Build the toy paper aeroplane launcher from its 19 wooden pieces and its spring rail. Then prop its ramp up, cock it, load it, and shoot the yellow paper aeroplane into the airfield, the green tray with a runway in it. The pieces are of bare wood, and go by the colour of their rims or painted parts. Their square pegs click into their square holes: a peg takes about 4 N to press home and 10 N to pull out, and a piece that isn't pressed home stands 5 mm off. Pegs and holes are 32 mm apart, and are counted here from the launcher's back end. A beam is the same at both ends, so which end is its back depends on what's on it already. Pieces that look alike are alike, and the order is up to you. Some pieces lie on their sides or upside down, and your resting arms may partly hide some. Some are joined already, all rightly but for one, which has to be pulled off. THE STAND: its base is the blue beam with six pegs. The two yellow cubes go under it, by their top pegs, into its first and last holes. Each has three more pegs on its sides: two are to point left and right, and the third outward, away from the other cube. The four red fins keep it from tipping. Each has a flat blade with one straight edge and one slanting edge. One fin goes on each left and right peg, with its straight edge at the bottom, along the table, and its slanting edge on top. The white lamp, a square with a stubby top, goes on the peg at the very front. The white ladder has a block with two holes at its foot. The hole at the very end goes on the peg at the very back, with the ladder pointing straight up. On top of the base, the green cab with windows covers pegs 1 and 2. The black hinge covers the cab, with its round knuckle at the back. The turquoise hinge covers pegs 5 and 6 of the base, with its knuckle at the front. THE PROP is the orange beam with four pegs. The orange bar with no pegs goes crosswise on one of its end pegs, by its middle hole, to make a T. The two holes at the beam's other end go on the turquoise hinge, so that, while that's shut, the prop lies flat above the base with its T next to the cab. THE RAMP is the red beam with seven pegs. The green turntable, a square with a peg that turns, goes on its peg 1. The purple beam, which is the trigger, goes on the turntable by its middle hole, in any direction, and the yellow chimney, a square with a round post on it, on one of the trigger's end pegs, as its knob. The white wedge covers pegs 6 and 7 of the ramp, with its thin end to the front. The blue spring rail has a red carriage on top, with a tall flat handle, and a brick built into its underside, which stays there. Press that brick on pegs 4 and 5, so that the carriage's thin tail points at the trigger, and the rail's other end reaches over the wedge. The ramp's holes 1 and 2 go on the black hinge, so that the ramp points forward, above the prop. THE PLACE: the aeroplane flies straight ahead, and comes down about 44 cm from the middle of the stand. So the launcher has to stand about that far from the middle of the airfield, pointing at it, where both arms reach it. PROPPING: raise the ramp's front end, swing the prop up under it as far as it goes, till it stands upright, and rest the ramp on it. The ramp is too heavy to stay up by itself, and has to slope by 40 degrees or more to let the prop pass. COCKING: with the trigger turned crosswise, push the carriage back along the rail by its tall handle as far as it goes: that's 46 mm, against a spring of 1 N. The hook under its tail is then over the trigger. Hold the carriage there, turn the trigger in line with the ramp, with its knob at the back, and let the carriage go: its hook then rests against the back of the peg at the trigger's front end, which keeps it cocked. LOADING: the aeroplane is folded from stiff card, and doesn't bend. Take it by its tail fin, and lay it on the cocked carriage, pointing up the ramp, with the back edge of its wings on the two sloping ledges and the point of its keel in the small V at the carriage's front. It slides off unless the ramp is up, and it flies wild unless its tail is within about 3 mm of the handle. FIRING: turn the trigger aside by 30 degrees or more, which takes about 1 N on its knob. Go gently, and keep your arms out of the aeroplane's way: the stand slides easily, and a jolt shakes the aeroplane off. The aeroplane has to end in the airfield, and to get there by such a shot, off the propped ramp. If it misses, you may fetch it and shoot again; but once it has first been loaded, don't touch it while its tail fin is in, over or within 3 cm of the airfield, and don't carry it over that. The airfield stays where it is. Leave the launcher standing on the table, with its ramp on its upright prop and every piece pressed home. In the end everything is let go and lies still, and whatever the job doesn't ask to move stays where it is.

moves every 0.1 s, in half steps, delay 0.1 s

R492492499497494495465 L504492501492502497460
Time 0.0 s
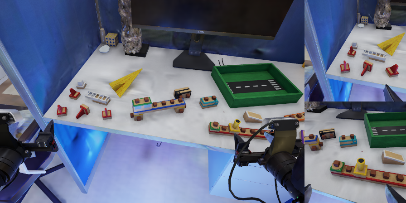C544 R569606325489533594599504511088 L426596326500517599600499500088

R486482498491488491465 L508484499484504496460
R474466500488478484479 L514470502475504492460
R465460501487472480500 L517468507467506489473
R461460504485466477500 L518468513461504488486
R460462508485466477500 L520472517459504488500
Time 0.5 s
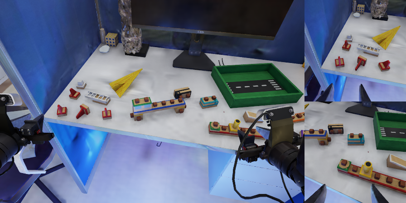C544 R564600325481543588597495523054 L429591327505535594600494497030

R458462512485464477500 L523478524459502488500
R457464516485464479500 L524482528459502490500
R456468520487462482500 L525486532459502492500
R454470521487462482500 L525488534461500492500
R452474525486460484500 L529496537459500492500
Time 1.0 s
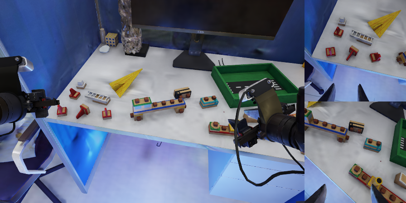C544 R555592329467558575585485550054 L434585335510563577599486499028

R451476529488460486500 L530500541458500494500
R449482531488458486500 L532510541458498494500
R446484532490458488500 L534514542458498496500
R446492534489458490500 L536524542458496498500
R444496536489456492500 L536530540458496498500
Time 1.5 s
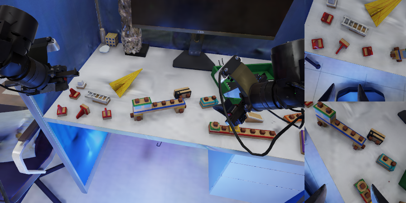C544 R544587338455570555564483574054 L441586347512584553598483505028

R442500538489456494500 L537538536458496500500
R442506538489456494500 L537542536457494501500
R461504518492470497500 L524530516471496502500
R461510516494472499500 L523534510473496502500
R451512527492466501500 L529540519469496503500
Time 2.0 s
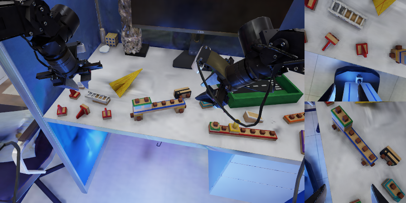C544 R534589348446576536540486591054 L450595356511596526598486513028

R460512522493472503500 L524538514473496504500
R459518518493472503500 L521544505471496504500
R452520525493466505500 L525548510469494505500
R457522518493470505500 L523548506473496506500
R457526514491470505500 L521546495473496506500
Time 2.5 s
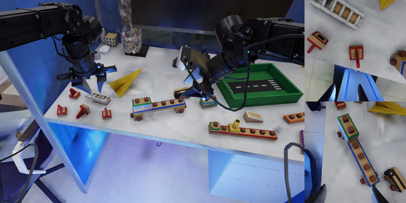C544 R524594356440578519519491598054 L456607362507600505598492518028

R449530518493468507500 L523546497473496506500
R453532513493470507500 L519546495475496506500
R456536509491472507500 L512538488481496505500
R451538513492470511500 L506528489489498504500
R454542507490470511500 L504526490491498503500
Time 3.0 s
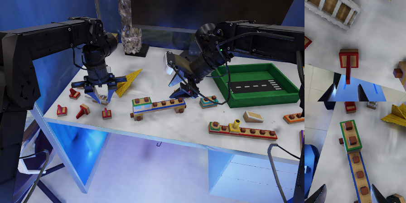C544 R515604363436577502498496600054 L461617363503599490598499521028

R459540502492474511500 L501514492
R464532498494478511500 L499504494
R466526497495482509500 L499498494
R472520496493484509500 L499498494
R479512495495488509500 L499498494
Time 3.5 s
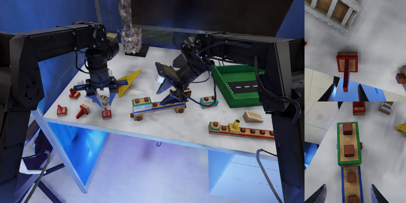C544 R507614366434574488482499598054 L461620363502599488598500521028

R481510489495490507500 L499498494
R481506489495494505500 L499498496
R481504489495494505500 L499498496
R483502491495496505500
R485502492495496505500
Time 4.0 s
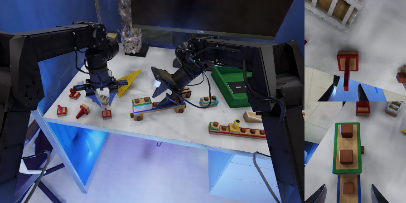C544 R504619366433573484477500597054 L461620362502599487598501521028

R483504491497496506500
R485500490497496506500
R489496492497498506500
R493494491495498505500
R495494493495498505500
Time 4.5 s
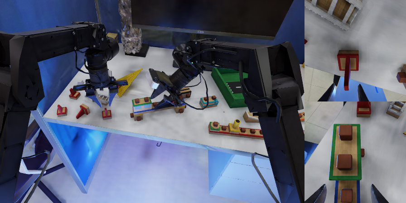C544 R503620365433572483475500597054 L461620362502599487598501521028

R495494491495498505500
R495492491
R497494493
R499496496
hold
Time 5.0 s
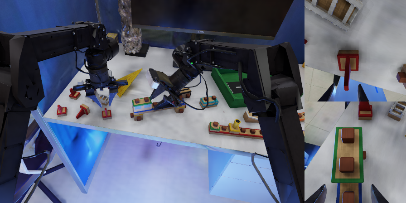C544 R502620365432571481475501597054 L461620362502599487598501521028

hold
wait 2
R488506498 L500514502502498500500
R480514497502502500500 L500524502
R476518498 L501526504504498499500
R484512500 L501516506
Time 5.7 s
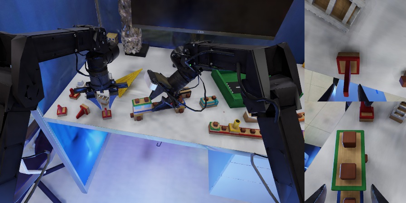C544 R500621364431570481474501597054 L461623361502599486598501522028

R490510502 L501512506
R490514500 L499510504
R488516500 L500514500
R488518500 L500514500
R490520498 L502512502
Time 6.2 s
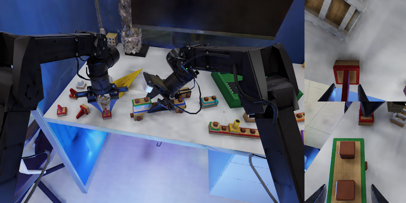C544 R497622363431570482474500597054 L461627361502599487597501523028

R494516499 L502508502
R498512502502502498460 L500504502502500498472
R499510504502502498460 L500502502500500500472
R499506504500502498460 L500498502500500500486
R502504502500500498470 L500498502502500500495
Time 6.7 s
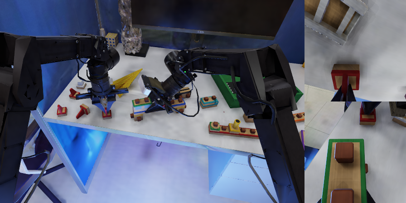C544 R495624363430569482475500597031 L461628362503599488597500523005

R502504502500500498469 L500502498500500500495
R502504502500500498469 L500500500500500500495
R502504502
R502504502
hold
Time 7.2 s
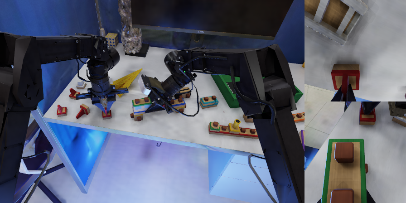C544 R495624363431570482475500597031 L461628362503599488597500523005

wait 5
R500500502494504497490
R500498502486508496490
R502496500479514495490
R502494500473516494490
R502494500468516495490
